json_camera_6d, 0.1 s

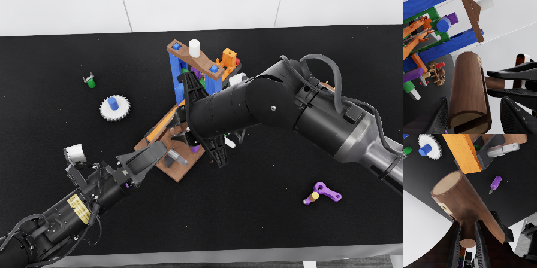R -38 -7 544, -58 19 79, 35 94 3, 13. L -77 31 557, 75 -58 32, 25 -20 -95, 47. Camera 704, -2 -47 -88
{"right": {"position": [-0.038, -0.007, 0.544], "rotation": [0.732, -0.295, 0.614, 0.350, 0.936, 0.033], "gripper": 0.013}, "left": {"position": [-0.077, 0.031, 0.557], "rotation": [-0.611, -0.792, 0.006, 0.247, -0.198, -0.948], "gripper": 0.047}}

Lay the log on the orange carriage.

{"right": {"position": [-0.036, -0.009, 0.544], "rotation": [0.737, -0.290, 0.610, 0.343, 0.939, 0.032], "gripper": 0.000}, "left": {"position": [-0.092, 0.044, 0.555], "rotation": [-0.606, -0.796, 0.005, 0.261, -0.205, -0.943], "gripper": 0.048}}
